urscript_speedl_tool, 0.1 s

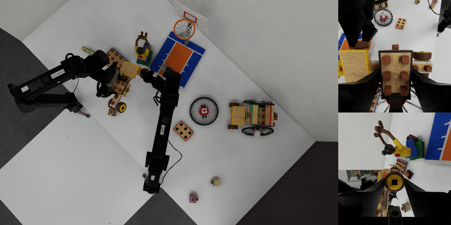R -110 1052 295, -68 43 59, 44 88 -14, 51. L -232 1039 231, 55 79 -27, -44 0 -90, 63. Camera 1233, 0 99 11, 100 0 0

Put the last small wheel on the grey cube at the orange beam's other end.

speedl(in_tool([0.002, -0.008, 0.002, -0.01, 0.03, -0.03]), a=5) # right
rq_move(70) # right
speedl(in_tool([0.021, 0.015, 0.002, -0.08, 0.10, 0.06]), a=5) # left
rq_move(191) # left
